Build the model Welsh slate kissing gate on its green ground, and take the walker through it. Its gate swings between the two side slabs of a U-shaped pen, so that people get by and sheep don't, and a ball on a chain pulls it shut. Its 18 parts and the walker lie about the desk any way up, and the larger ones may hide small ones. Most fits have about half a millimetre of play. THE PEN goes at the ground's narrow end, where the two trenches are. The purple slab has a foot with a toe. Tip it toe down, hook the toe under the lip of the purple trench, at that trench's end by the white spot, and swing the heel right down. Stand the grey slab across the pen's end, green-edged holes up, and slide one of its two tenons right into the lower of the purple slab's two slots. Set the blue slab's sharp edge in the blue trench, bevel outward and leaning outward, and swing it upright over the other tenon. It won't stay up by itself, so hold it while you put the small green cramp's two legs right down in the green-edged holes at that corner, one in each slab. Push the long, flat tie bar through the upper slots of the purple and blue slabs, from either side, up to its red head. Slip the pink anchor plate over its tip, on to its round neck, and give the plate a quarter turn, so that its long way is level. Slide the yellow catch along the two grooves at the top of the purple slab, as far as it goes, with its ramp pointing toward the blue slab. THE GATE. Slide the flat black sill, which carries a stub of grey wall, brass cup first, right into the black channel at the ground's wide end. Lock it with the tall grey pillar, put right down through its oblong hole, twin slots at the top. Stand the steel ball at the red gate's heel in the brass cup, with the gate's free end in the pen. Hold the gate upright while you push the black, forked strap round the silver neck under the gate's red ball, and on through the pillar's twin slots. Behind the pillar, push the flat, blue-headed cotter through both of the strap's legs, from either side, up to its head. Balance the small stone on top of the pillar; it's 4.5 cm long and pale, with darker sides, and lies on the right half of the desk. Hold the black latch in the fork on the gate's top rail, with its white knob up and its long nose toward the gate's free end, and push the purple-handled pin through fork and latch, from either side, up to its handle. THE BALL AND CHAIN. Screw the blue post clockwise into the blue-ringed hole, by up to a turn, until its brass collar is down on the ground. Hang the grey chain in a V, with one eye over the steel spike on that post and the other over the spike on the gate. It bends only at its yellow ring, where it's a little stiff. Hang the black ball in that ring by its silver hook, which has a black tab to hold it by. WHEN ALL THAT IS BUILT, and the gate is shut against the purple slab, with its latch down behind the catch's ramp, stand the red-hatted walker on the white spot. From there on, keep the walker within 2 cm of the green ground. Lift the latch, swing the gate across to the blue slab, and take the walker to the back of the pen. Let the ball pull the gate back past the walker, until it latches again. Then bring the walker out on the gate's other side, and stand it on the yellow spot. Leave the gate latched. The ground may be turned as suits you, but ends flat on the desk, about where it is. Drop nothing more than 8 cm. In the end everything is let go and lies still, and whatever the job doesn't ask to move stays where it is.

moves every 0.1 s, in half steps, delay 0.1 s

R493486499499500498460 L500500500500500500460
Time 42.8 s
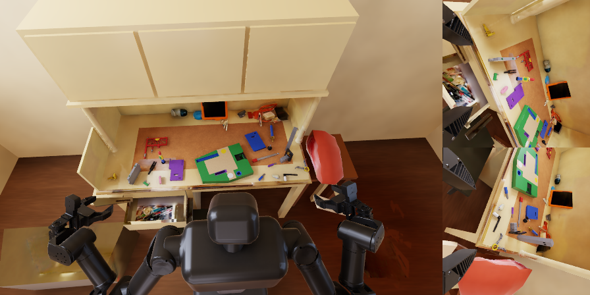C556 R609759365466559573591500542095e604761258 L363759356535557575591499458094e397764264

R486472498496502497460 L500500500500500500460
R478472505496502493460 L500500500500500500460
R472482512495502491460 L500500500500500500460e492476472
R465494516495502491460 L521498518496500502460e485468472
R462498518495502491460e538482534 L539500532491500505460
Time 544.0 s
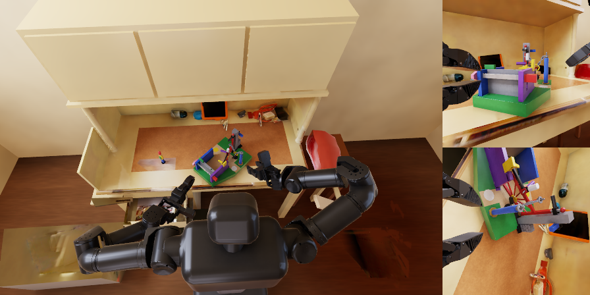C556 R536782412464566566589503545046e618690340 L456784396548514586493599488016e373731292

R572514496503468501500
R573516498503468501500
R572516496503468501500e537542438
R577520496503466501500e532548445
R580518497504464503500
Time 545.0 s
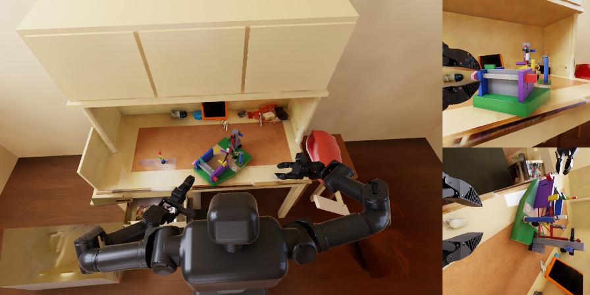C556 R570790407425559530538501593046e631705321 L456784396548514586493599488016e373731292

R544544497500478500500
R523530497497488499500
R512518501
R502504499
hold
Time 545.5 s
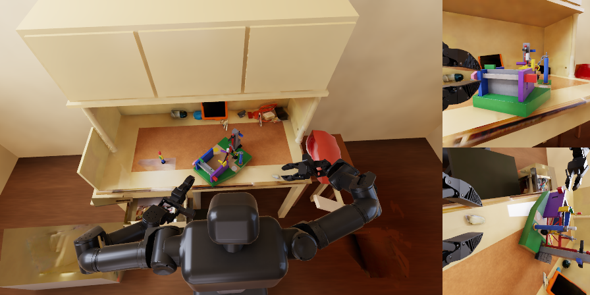C556 R578796406421558518522500598046e627709331 L456784396548514586493599488016e373731292

hold
R490520503500504500500
R480536506500510500500
R479538502500508500500
R479532499498504501500
R483524502
R486522503
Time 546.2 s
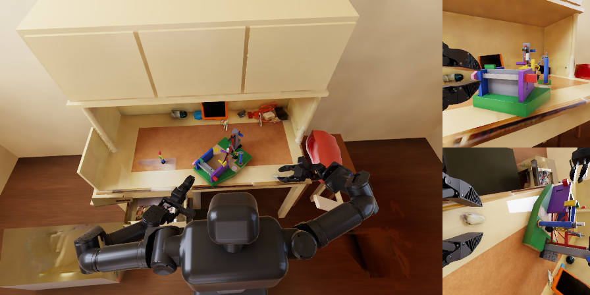C556 R574803408422558522527500596046e626711334 L456784396548514586493599488016e373731292

R488518504
R488518502
R492512502
R496504502
hold
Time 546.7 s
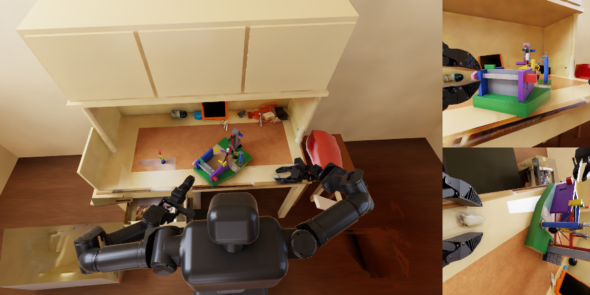C556 R571807408422558522527500596046e624713337 L456784396548514586493599488016e373731292

hold
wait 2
R500504500502500499485
R500506500500500500485
R501506497499500498488
hold
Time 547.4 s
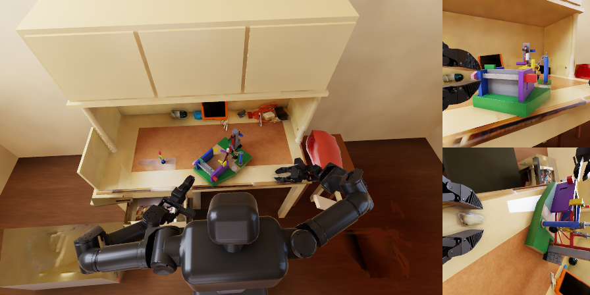C556 R572807409422558522527500596036e624713337 L456784396548514586493599488016e373731292

hold
hold
hold
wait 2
R502502499500500500469
R502502499500500500469
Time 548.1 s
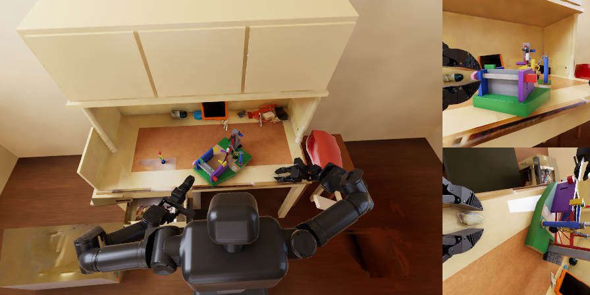C556 R571807409422558522527499596028e624713337 L456784396548514586493599488016e373731292

R502502499500500500477
R502502499500500500480
R502502499500500500480
R502502499500500500480
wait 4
R502492499
R502480499
R498462501
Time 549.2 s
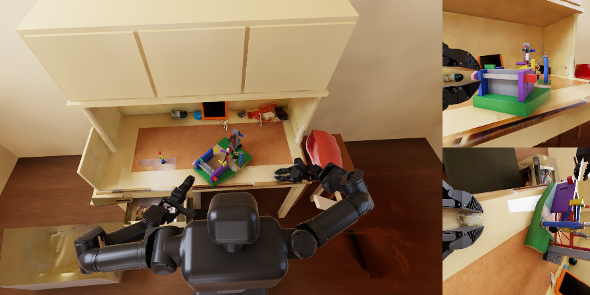C556 R572807408422559522528500596022e624712337 L456784396548514586493599488016e373731292

R494444505
R494440505
R494442505
R494460505
R494478505
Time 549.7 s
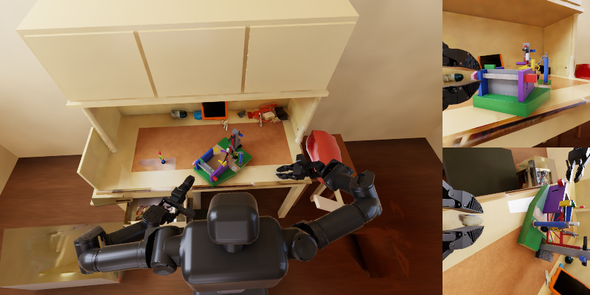C556 R572798408423559522528500596022e627707331 L456784396548514586493599488016e373731292

R496492502
R496494502
R496492502
R496494502
R496496502
hold
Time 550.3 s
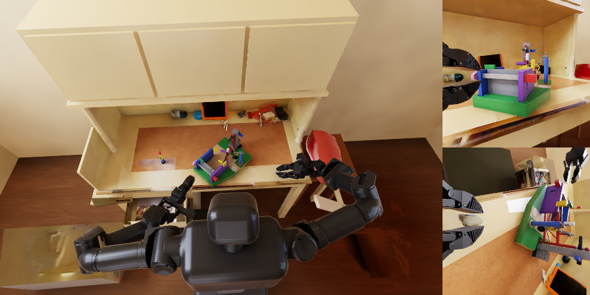C556 R572796408422559522527500596022e627706330 L456784396548514586493599488016e373731292

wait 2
R500492500 L504482507
R503484501 L506464515
R504478503500504500490 L510448537
R501478502 L517444554
R486456512500510500490 L525436570
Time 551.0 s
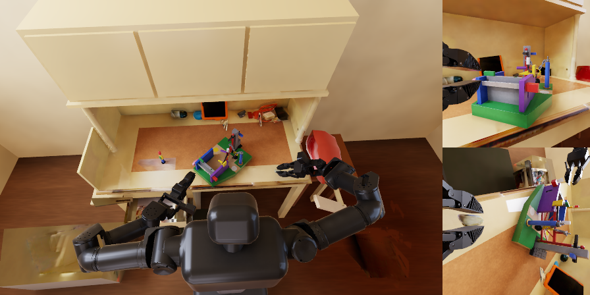C556 R572792409422558523528500596022e628705328 L457778401548516586493599486016e373732294

R475436522500516500490 L527434583
R450408538501524502490 L528430593
R433400549501532502490 L531430599
R415398553503534501490e495466494 L535432606
R411406553502534499490e484458517 L539436608
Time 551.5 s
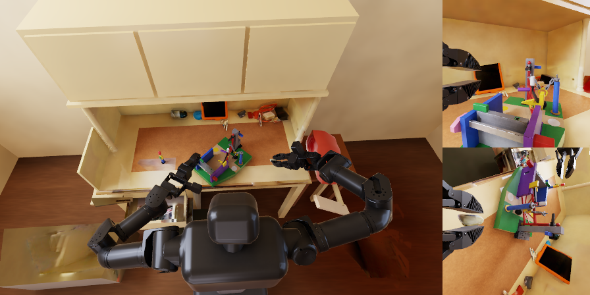C556 R562774418429558540550501587022e629697322 L465763422548516586493599486016e381750302

R411414551502530499490 L537446605e564552588
R419426549501528497490 L535456597e564538584
R423440547501528497490 L525480575
R421444548501528497490 L520496555
R418448550500528500490 L510506528
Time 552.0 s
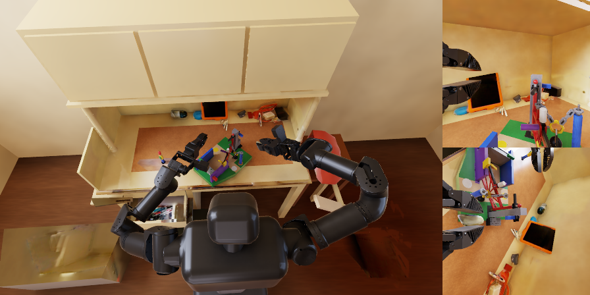C556 R542755432445558560574500568022e620684332 L473753444548514586493599488016e395760321

R418448554502530499490e431462563 L505504509
R421456557502530499490
R420462553500528500490
R424482558500528500490
R423494560502526499490
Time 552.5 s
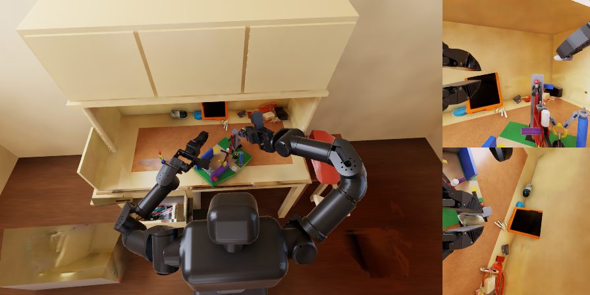C556 R523744446464559573590500545022e603675346 L474754447548514586493599488016e397761323

R451522544502516499490
R474536527
R498546517
R498542513
R500526509
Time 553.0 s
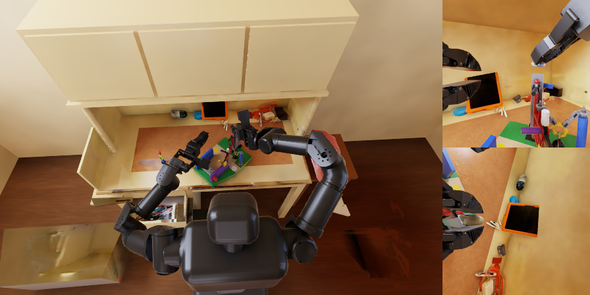C556 R513749454471558576593500536022e590677356 L474754447548514586493599488016e397761323

R502512504
hold
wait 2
R503508501499502498490
R503514501
R502518499
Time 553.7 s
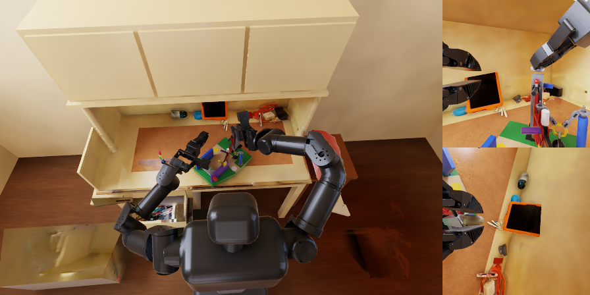C556 R513752455472558576594499535022e589679358 L474754447548514586493599488016e397761323

R502516499
R502514499
R501512497
R501508497
R499504498
